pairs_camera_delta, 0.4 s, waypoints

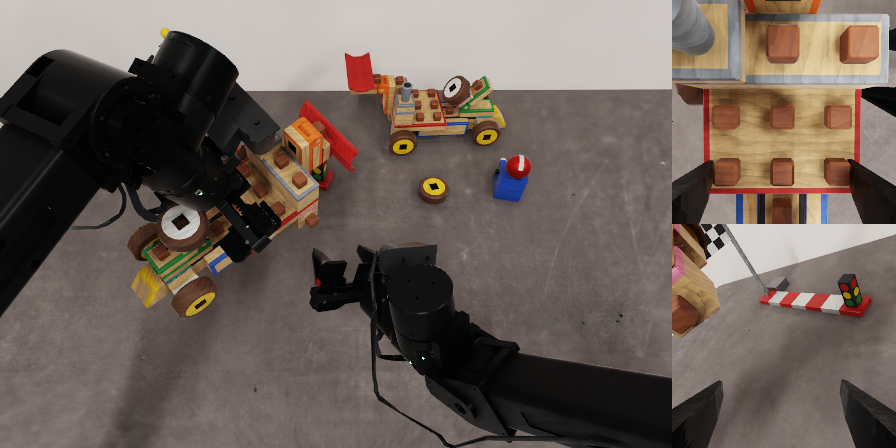R 6 41 661, -52 -48 71, 81 -2 58, 69. L -113 -21 571, 18 20 96, 66 70 -27, 77. Camera 714, 0 -58 -81

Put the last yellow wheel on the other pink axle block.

R: position x=+102 y=-69 z=+100 rotation rx=-14.3 ry=+17.1 rz=-10.9 grip=+1 | L: rotation rx=+0.0 ry=+0.0 rz=+0.0 grip=-13
